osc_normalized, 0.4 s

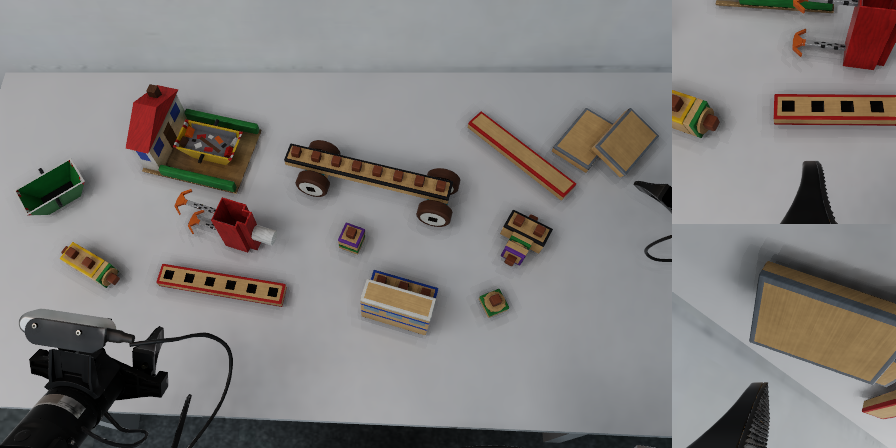R 455 -429 73, 59 43 -69, -77 56 -31, 99. L 171 274 172, 75 -11 -65, -17 -99 -2, 56. Camera 1 -6 849, 41 6 -91, 1 -100 -6

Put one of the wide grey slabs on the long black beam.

[0.032, -0.008, 0.020, -0.258, -0.203, 0.325, -1.00, 0.000, 0.000, 0.000, 0.000, 0.000, 0.000, -0.14]
